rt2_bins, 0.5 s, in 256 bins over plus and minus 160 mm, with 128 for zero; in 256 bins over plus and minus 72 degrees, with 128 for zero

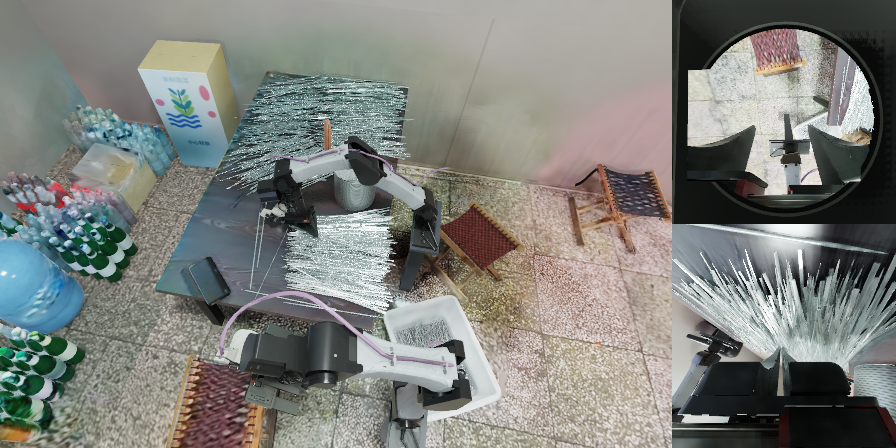R 364 -158 541, -27 33 -91, -10 -95 -31, 3. L 281 348 805, 49 -2 -87, -1 -100 2, 87. Camera 148 500 1594, 12 -56 -82, -98 -21 0

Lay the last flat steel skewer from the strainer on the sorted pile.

0 128 128 120 129 128 127 255 128 128 128 128 128 128 0
